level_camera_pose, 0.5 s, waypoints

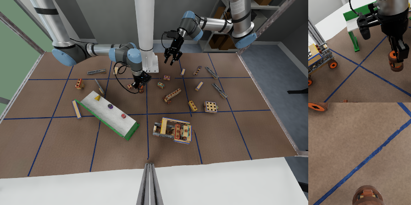R -89 673 458, 0 100 0, -61 0 -79, 51. L 131 514 568, -37 64 -67, -69 29 66, 53. Camera 809, 4 91 42, 100 -5 0
R478668364500600500439500421051 L533628392463564433431529566053

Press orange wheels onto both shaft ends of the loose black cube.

R498673346500600500449500414011 L533629392463564433431529566054
